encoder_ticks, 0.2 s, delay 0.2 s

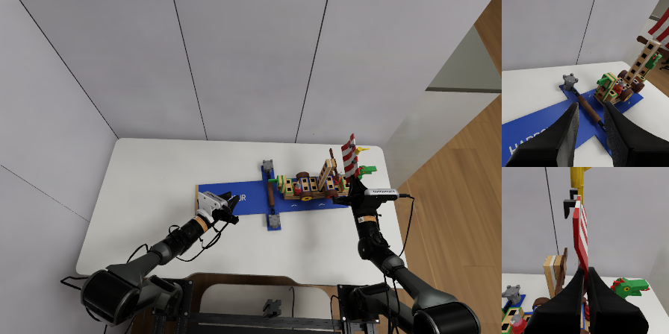R joints 13 65 -15 14 -43 -10, 332 -273 271, 99 5 -10, 5 -100 -3, 3. L joints -23 76 -17 23 -38 -34, 286 113 216, 74 -61 -29, -52 -78 33, 26. Camera -82 42 1089, 48 1 -88, 2 -100 0
2193,2786,1876,2210,1564,1937,3,1785,2917,1852,2315,1620,1656,26

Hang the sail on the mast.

2222,2991,1881,2192,1463,1959,0,1785,2917,1852,2315,1620,1656,27
